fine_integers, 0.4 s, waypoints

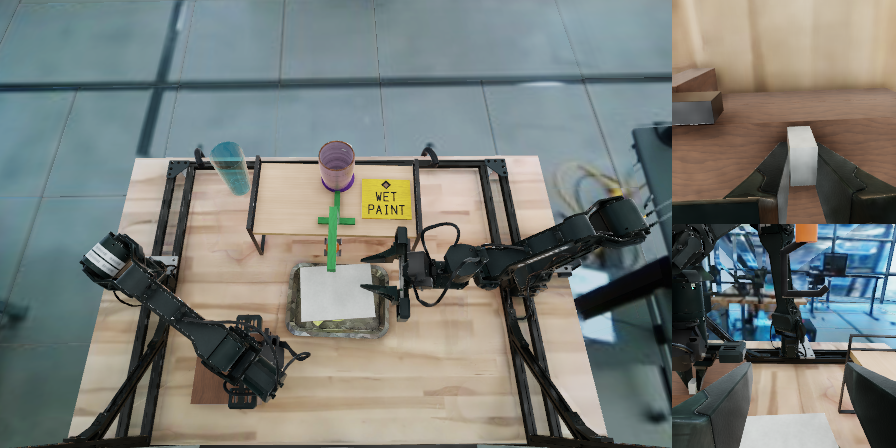R -43 -60 246, 3 100 0, 100 -3 4, 49. L -202 195 78, 1 0 -100, -100 0 -1, 12. Camera -300 -7 1038, 42 1 -91, 0 -100 -1
-4266,-6009,24620,-12124,-12237,-12660,4888,-20183,19472,7789,-22163,22170,-47,1214

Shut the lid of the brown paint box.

-4267,-6009,24621,-12110,-12236,-12652,4976,-20442,19284,7481,-22143,22174,-92,3600
